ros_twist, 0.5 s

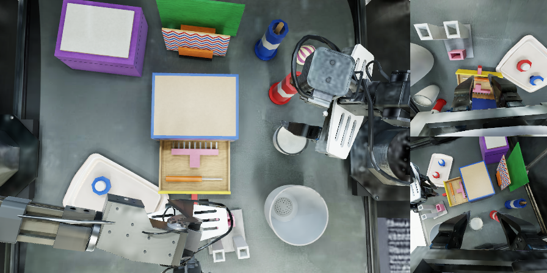R 89 -160 244, 16 50 -85, 95 -30 1, 62. L -105 9 88, 1 -8 -100, -11 99 -8, 35. Camera -5 -1 700, 8 -3 -100, 0 -100 3

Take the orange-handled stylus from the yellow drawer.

right_twist: {linear: {x: 0.000, y: 0.000, z: 0.000}, angular: {x: 0.00, y: 0.00, z: 0.00}}
right_gripper: {position: 0.062}
left_twist: {linear: {x: 0.039, y: 0.028, z: 0.041}, angular: {x: -0.35, y: 0.67, z: 0.76}}
left_gripper: {position: 0.028}
